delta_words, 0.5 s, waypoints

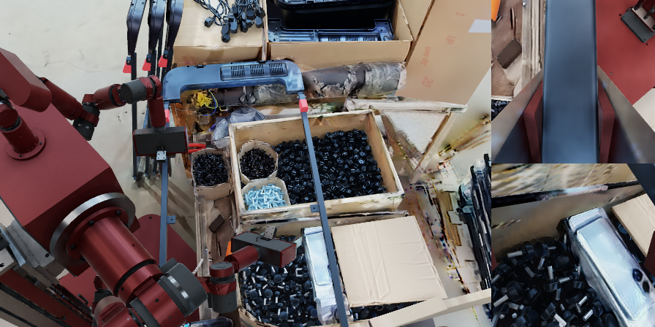R 105 1137 485, 57 62 54, 82 -40 -41, 91. L -258 1152 718, 4 87 -49, -100 1 -8, 18. Camera 1367, 0 84 55, 100 0 0

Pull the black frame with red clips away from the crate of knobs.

R away 1 tipaway 0 L tipnear 1 ccw 1 open 34
